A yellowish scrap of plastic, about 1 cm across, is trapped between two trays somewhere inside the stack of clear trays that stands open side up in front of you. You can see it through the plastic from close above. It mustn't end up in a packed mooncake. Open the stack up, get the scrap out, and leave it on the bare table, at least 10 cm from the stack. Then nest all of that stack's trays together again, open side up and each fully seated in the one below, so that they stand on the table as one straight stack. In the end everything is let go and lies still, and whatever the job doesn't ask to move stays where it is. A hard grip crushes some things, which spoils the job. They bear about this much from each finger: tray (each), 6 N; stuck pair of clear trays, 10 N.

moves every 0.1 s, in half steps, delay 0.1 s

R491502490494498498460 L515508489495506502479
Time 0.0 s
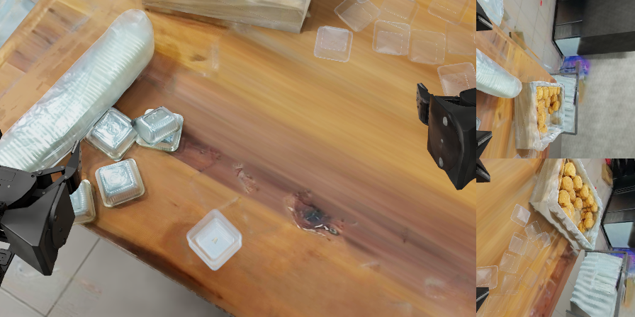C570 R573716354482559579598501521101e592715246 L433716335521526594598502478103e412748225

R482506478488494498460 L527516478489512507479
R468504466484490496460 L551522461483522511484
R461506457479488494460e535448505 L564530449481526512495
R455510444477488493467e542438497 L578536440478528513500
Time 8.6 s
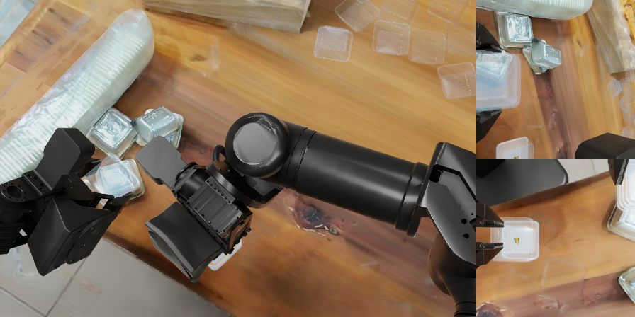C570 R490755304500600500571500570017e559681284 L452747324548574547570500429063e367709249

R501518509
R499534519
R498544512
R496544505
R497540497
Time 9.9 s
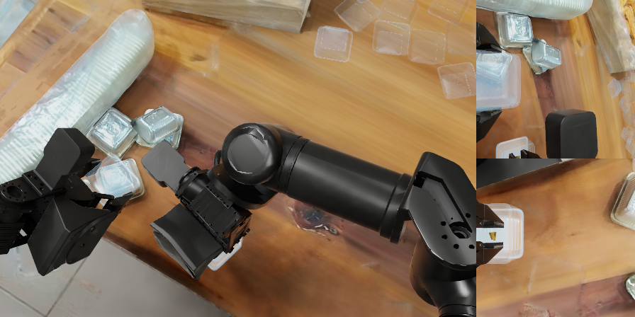C570 R490767307500600500571500570014e557688283 L452747324548574547570500429063e367709249

R501502496500500500495
R501502498500500500495
R501502498500500500495
hold
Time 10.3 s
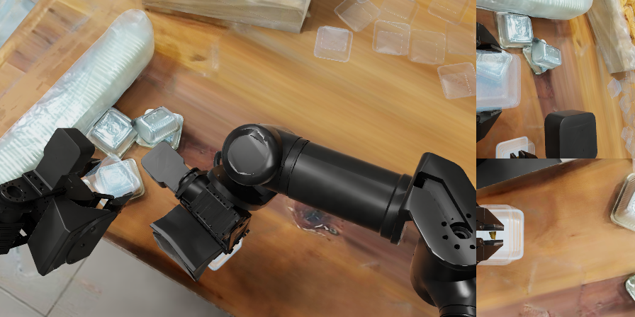C570 R490767306500600500572500570009e557689283 L452747324548574547570500429063e367709249

hold
hold
R501490498
R501478498
R501460503
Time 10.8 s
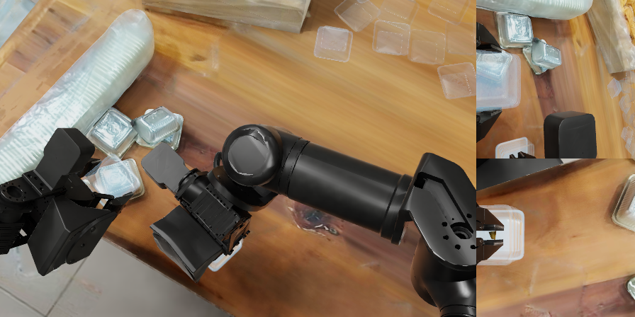C570 R490765305500600499571500570009e558687284 L452747324548574547570500429063e367709249

R500448506
R499452508
R500458506
R500476504
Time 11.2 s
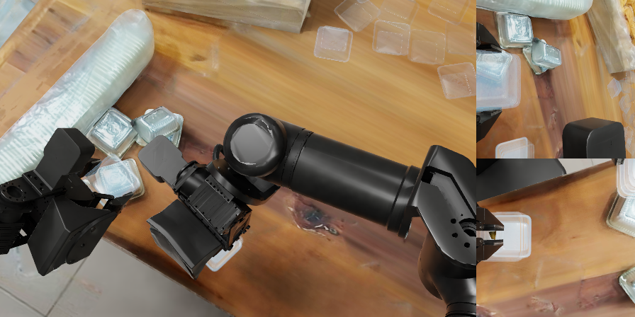C570 R490758306500600499572500570009e558683284 L452747324548574547570500429063e367709249

R500488506
R500496504
R500496504
R499496502
R499496502
R499496502
hold
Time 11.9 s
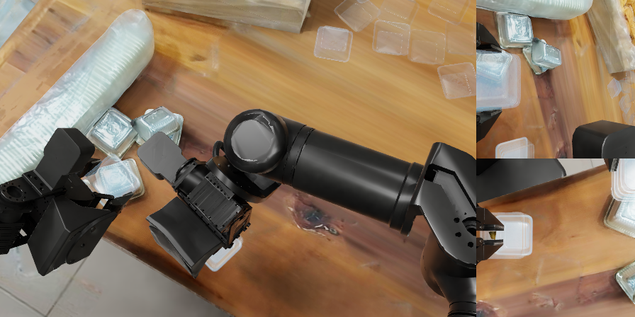C570 R490756306500600500571500570009e560682284 L452747324548574547570500429063e367709249

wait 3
R520498497
R541496494
R573498489
R593498481
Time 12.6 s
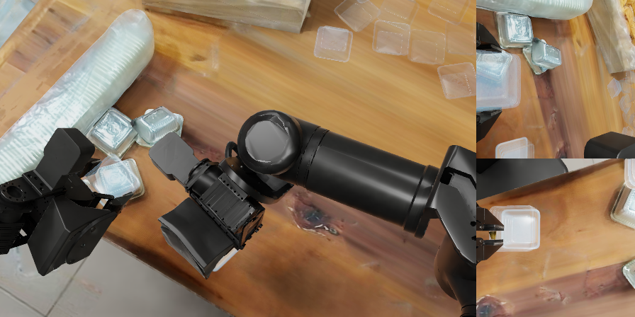C570 R500756305500600501572499570009e569682280 L452747324548574547570500429063e367709249

R611508478 L514500486
R619516474 L530502473
R607530476 L557506447
R592540477 L572508429
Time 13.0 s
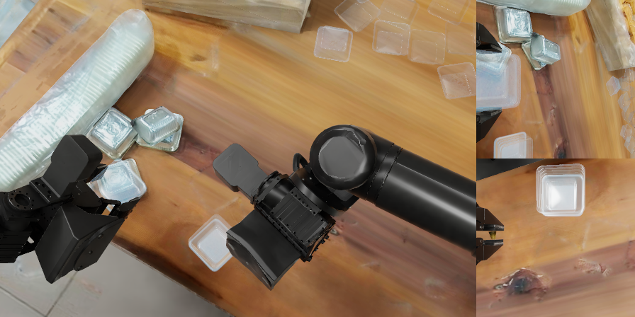C570 R521758302500600501571499570009e582684272 L457747320547574548571501430063e370712250

R563554481 L585508417
R539564487e520524475 L585508417
R513560488e505516491 L574508428
R507552492 L562508438
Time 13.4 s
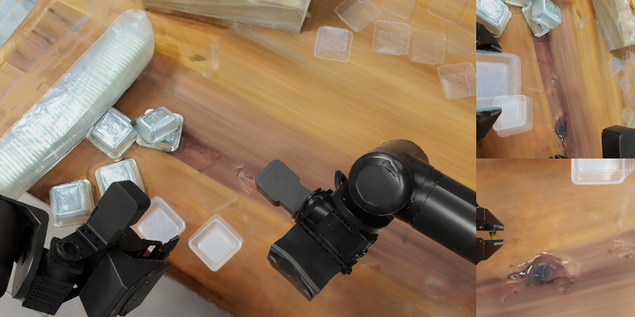C570 R530770300500600501572499570009e589689266 L473748304547574548571501429063e377720251

R500538494 L545504455
R496528494 L535504464
R496514499 L519502484
R497506497e499492504 L509502493
